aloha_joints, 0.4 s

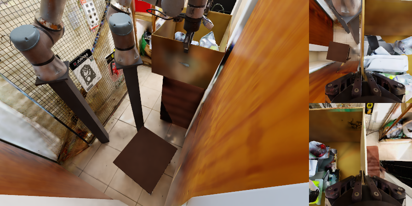R joints 2 -62 88 -111 -85 45, 178 -837 307, 7 8 -99, 74 -67 -1, 7. L joints -23 -50 68 -108 -90 20, -169 -524 310, 0 0 -100, 74 -67 0, 7. Camera -752 -154 746, 55 -18 -81, -30 -95 0
[-0.400, -0.870, 1.184, -1.880, -1.563, 0.342, 0.08, 0.043, -1.089, 1.534, -1.933, -1.490, 0.785, 0.07]

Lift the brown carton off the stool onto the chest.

[-0.359, -0.822, 1.125, -1.866, -1.561, 0.383, 0.00, 0.078, -1.022, 1.449, -1.923, -1.485, 0.820, 0.00]
